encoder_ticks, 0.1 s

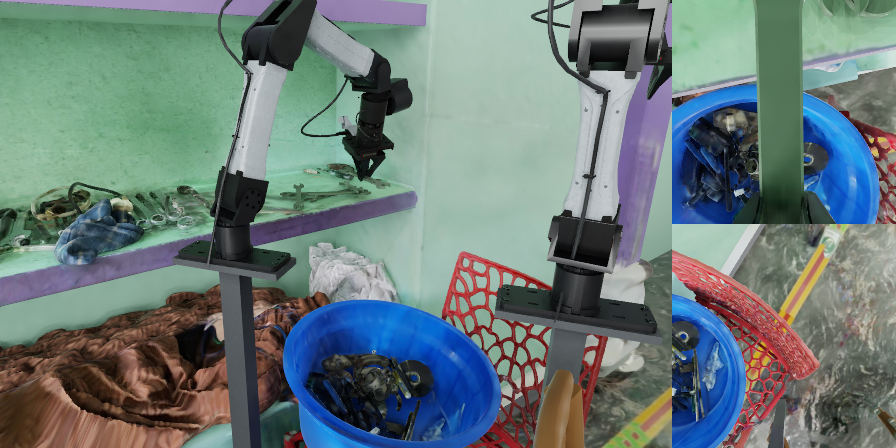R joints -14 78 98 -84 -7 -11, 274 -328 296, 45 1 -89, -2 -100 -2, 98. L joints -27 108 83 -55 -18 -72, 370 150 87, 28 19 -94, 72 -69 7, 15. Camera -714 -176 343, 89 32 -32, 34 -94 0
1890,2930,3160,1090,1968,1924,98,1746,3274,2992,1419,1848,1230,15

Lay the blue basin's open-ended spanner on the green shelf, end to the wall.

1890,2930,3160,1090,1968,1924,98,1794,3303,3039,1428,1871,1282,0
